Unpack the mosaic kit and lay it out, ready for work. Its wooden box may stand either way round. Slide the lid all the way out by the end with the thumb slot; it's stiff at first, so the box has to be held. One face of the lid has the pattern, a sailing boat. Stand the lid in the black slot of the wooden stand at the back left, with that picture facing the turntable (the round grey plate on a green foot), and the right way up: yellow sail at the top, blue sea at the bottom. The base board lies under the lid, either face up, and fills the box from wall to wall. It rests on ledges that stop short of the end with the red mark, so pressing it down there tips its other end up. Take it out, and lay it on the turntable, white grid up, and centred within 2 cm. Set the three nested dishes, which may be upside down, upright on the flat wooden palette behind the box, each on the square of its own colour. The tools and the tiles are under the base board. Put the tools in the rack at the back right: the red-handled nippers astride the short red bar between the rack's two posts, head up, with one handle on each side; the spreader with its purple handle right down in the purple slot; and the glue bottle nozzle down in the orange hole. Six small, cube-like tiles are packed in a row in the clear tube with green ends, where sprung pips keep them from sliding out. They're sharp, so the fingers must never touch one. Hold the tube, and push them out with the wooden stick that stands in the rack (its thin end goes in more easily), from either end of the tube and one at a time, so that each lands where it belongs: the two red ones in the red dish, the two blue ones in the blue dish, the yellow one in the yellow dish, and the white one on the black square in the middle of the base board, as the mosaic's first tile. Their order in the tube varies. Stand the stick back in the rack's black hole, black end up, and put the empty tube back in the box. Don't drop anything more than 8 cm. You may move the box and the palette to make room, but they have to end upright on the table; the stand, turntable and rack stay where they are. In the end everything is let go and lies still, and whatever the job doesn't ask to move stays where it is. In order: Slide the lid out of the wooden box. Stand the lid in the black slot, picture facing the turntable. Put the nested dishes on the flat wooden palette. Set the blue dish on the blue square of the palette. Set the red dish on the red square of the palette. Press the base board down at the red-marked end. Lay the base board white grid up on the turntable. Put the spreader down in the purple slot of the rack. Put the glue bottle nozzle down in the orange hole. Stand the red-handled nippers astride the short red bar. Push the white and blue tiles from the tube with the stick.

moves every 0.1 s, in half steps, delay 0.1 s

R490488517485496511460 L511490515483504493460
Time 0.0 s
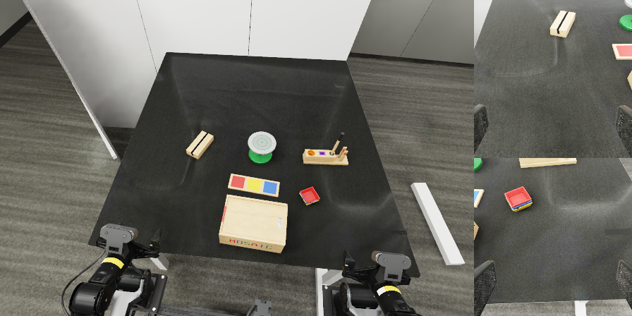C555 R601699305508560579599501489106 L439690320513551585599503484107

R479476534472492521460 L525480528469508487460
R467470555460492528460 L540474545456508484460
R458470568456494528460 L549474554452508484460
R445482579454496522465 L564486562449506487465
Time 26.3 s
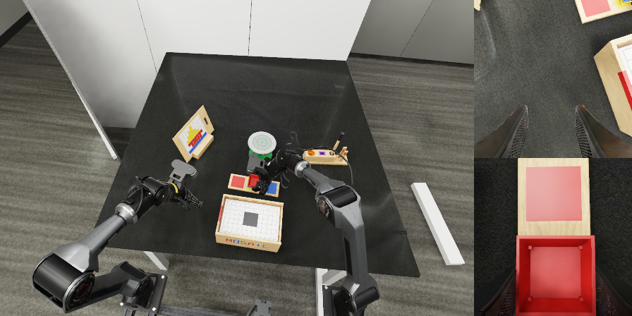C555 R526745389458590508518500598058 L467705355522588542589499455039

hold
hold
hold
R498500498500500500514
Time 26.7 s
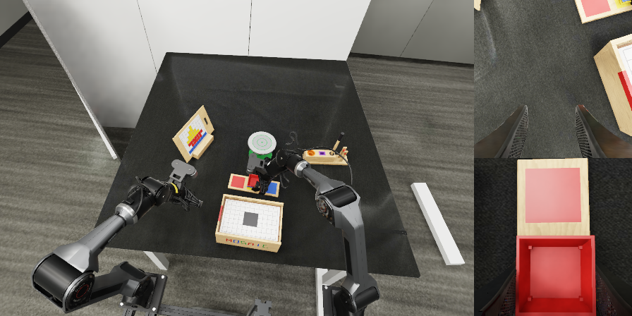C555 R526745389457590508518500598058 L467705355522588542589499455039

R498500498500500500511
R500500498500500500509
hold
R502494502
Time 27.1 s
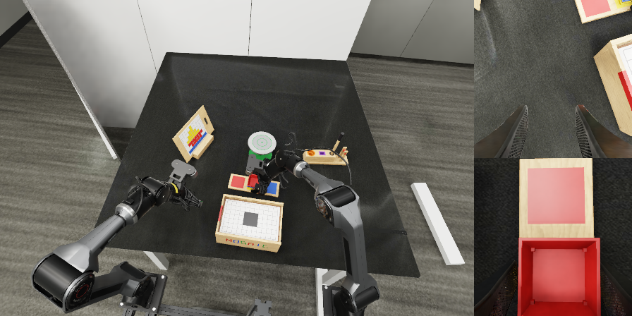C555 R526745388458590507517500598068 L467705355522588542589499455039

R502496502
R502486502
R502476500
R502478500
R502482500
R502488500
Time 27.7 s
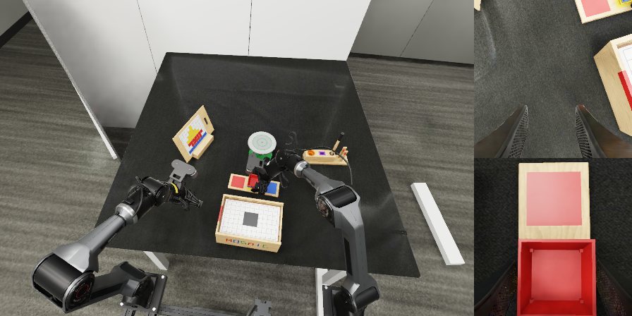C555 R525744389457590508518499598068 L467705355522588542589499455039

R502492500
R502490500
R502492500
R502492500
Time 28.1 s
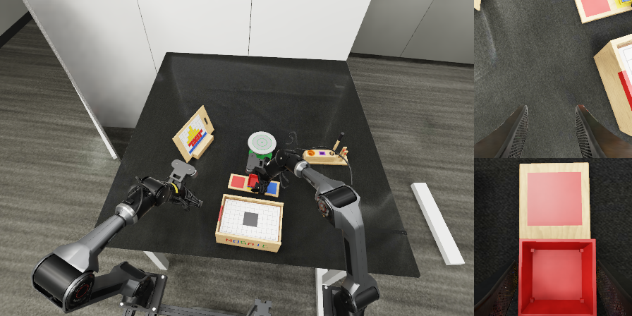C555 R525744388457590508518500598068 L467705355522588542589499455039

R502494502
R502496502
hold
hold
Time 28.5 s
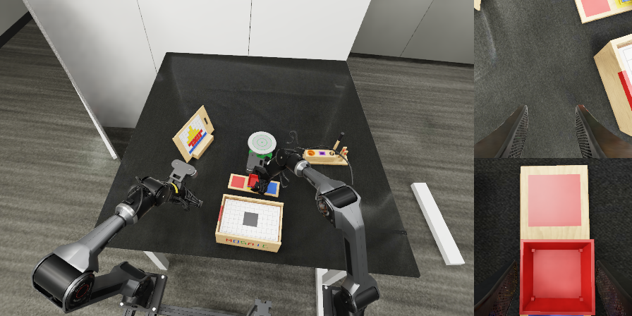C555 R525743389457590508518500598068 L467705355522588542589499455039

hold
hold
R500500500500500500460
R500500500500500500460
R500500500500500500460
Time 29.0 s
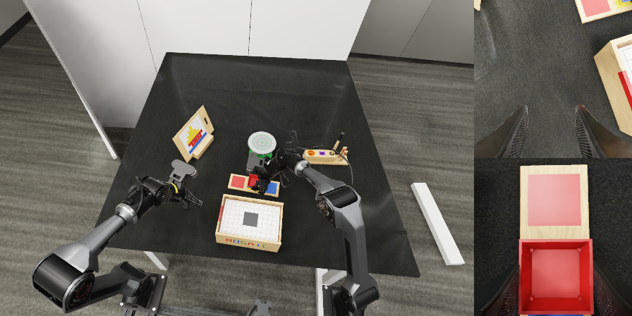C555 R526743389457590508518500598058 L467705355522588542589499455039

R500500500500500500460
R500500500500500500460
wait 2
R500490500
R500478500
R507458505502502502490
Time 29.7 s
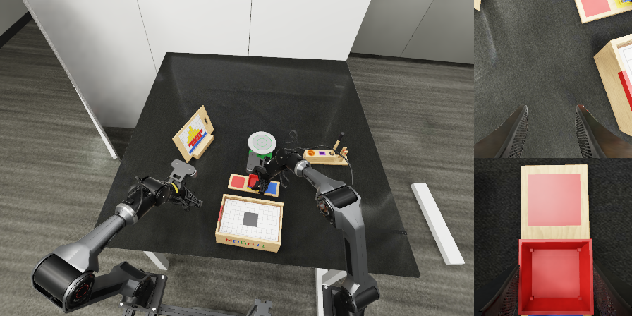C555 R526742388457590508518500598058 L467705355522588542589499455039

R513440513504504502490
R541420526508510503490
R566406538512518505490
R582456515508510503490
